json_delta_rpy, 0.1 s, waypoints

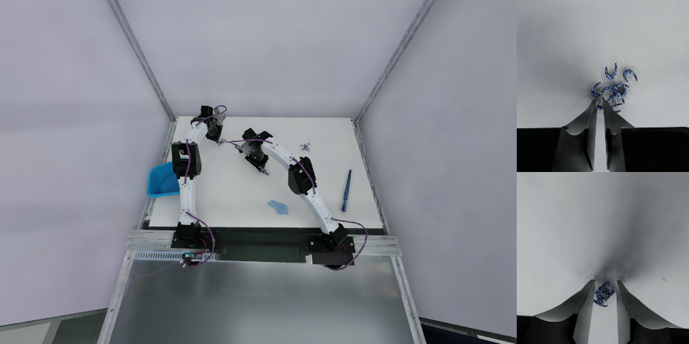R 385 18 15, 7 14 -99, 85 -52 -1, 27. L 566 275 24, 48 -18 -86, -34 -94 0, 11. Camera -161 13 952, 49 2 -87, 3 -100 0

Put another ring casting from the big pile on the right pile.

{"right": {"rotation": {"roll": -0.2, "pitch": -0.2, "yaw": -0.2}, "grip": 0.00}, "left": {"position": {"x": -0.4, "y": 0.0, "z": 0.0}, "rotation": {"roll": -0.1, "pitch": -0.3, "yaw": 0.0}, "grip": 0.00}}
